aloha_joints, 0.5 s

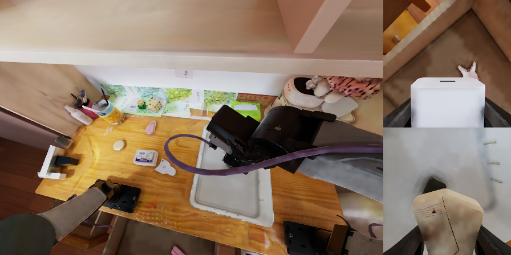R joints 60 97 79 -64 12 -9, 197 -78 331, 25 1 -97, 90 -36 23, 43. L joints -120 115 61 -21 -5 9, -179 13 164, -4 -25 -97, -78 61 -13, 55. Camera 52 5 744, 46 17 -87, 19 -98 -9
[-2.101, 2.010, 1.058, -0.371, -0.092, 0.158, 0.61, 1.054, 1.690, 1.373, -1.122, 0.216, -0.163, 0.48]

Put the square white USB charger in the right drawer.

[-1.944, 2.336, 1.810, -0.707, -0.148, -0.073, 0.16, 1.192, 2.234, 2.114, -1.335, 0.137, -0.343, 0.00]
